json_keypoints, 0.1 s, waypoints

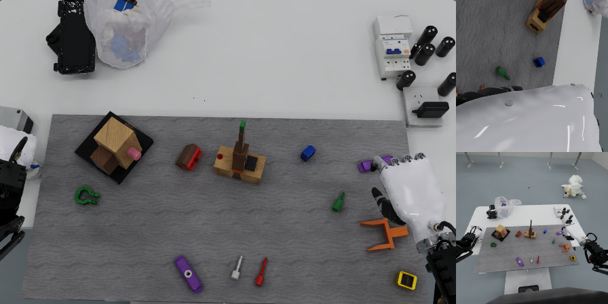R 404 -249 196, 39 50 -77, 82 18 54, 30, tips -56 113 185, -63 167 204, -63 120 151, -83 124 141, -103 129 132. L 474 447 51, 1 16 -99, 100 -5 1, 45, tips 36 107 188, 38 187 198, 43 127 147, 64 131 139, 85 135 132. Camera 150 3 977, 36 1 -93, 2 -100 0
{"right": {"points": [357.0, -308.8, 288.4, 383.9, -253.3, 182.6, 424.8, -244.2, 209.4], "thumb": [-55.9, 112.7, 185.2], "index": [-62.7, 167.1, 203.7], "middle": [-63.2, 119.8, 150.7], "ring": [-83.2, 124.3, 140.7], "little": [-103.4, 129.4, 131.8]}, "left": {"points": [472.8, 428.2, 169.9, 506.9, 445.8, 51.6, 441.7, 448.8, 51.3], "thumb": [35.8, 106.8, 187.8], "index": [38.0, 186.5, 198.1], "middle": [43.0, 126.7, 146.7], "ring": [64.4, 131.4, 139.5], "little": [85.5, 135.1, 132.4]}}

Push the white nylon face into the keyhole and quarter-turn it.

{"right": {"points": [356.2, -308.5, 289.0, 381.5, -253.2, 182.2, 425.4, -243.5, 211.0], "thumb": [-55.8, 113.7, 184.8], "index": [-62.8, 165.5, 203.6], "middle": [-63.1, 119.8, 150.6]}, "left": {"points": [471.2, 428.2, 158.7, 508.0, 445.0, 40.2, 436.9, 448.3, 40.0], "thumb": [35.8, 107.2, 187.8], "index": [38.0, 186.1, 198.1], "middle": [43.0, 126.7, 146.6]}}
